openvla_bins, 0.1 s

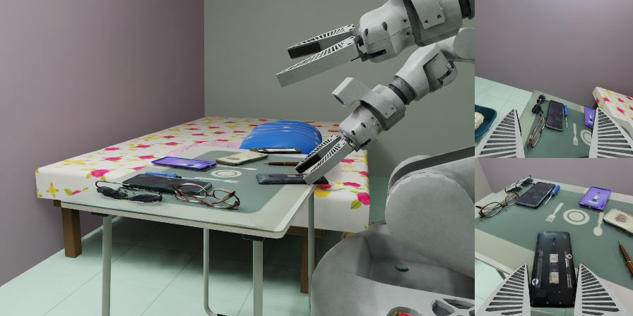R 147 31 908, -75 66 10, -6 -21 98, 79. L 82 -146 665, -88 27 39, 22 -50 84, 119. Camera 235, 1 -98 -21

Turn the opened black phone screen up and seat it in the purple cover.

128 129 128 128 128 128 167 128 128 128 128 128 128 253
